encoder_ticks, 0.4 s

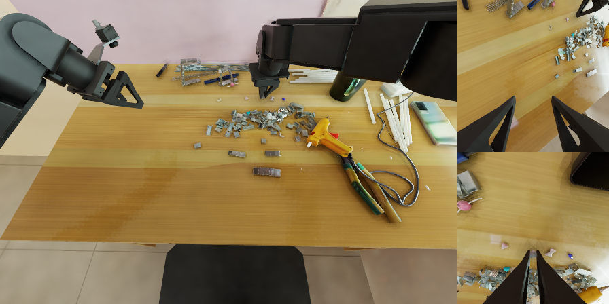R joints -79 13 101 -63 -102 -40 67, 669 -80 20, 0 1 -100, 14 -99 -1, 11. L joints 36 -51 -29 111 77 16 -88, 522 248 132, 20 -41 -89, -43 -85 29, 60. Torso joints 120. Base. Camera 220 26 431, 50 0 -86, 0 -100 0
1147,2200,3195,1335,887,1592,2813,11,2455,1468,1722,3309,2919,2225,1049,60,120,0,0,2048

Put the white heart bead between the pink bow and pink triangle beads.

1151,2199,3195,1340,888,1594,2811,7,2455,1468,1722,3309,2919,2225,1049,59,120,0,0,2048
